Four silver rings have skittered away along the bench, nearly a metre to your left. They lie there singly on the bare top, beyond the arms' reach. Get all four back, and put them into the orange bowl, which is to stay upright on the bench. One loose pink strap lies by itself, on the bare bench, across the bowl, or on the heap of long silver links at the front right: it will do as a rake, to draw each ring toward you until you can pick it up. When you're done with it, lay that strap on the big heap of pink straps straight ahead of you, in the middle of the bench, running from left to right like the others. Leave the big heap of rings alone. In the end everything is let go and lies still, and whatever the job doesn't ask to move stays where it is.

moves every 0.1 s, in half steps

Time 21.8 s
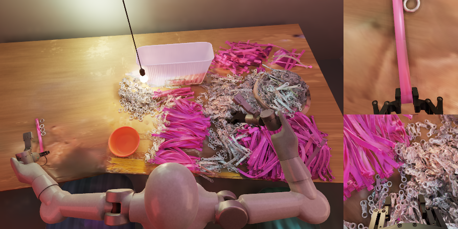C567 R580746350460582540570500571042e625694245 L291796306467589531590520538018e374721239

L531502524500522498490
L531502520500522498490
L533502516498520498490
L535502514498520498490
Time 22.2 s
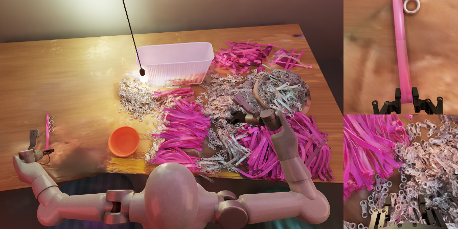C567 R580746350460582540570500571042e625694245 L298796310474590536595518524018e374719238

L537500512498522498490
L538502508498522498490
L538502506498520498490
L540504504498520498490
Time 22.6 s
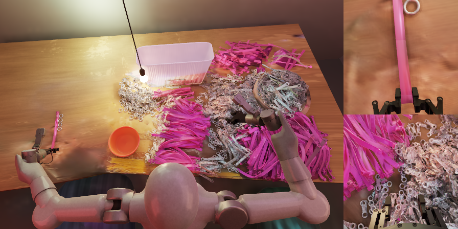C567 R580746350460582540570500571042e625694245 L305796313481590540598516510018e373715235

L540504500498522500490
L540504498498520498490
L540506496496518498490
L538506498498518500490
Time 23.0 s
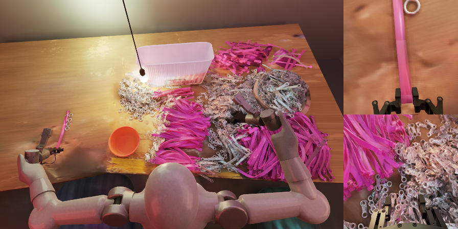C567 R580746350460582540570500571042e625694245 L313796314488590541599515496018e373713231

L540506496500518498490
L540504496500518496490
L542502498498518498490
L542502498498520498490
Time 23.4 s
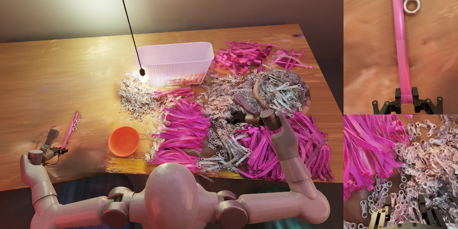C567 R580746350460582540570500571042e625694245 L322796314495590542598513483018e374715227

L544502496500520498490
L542502494500518498490
L546502496498518498490
L544502498498520498490
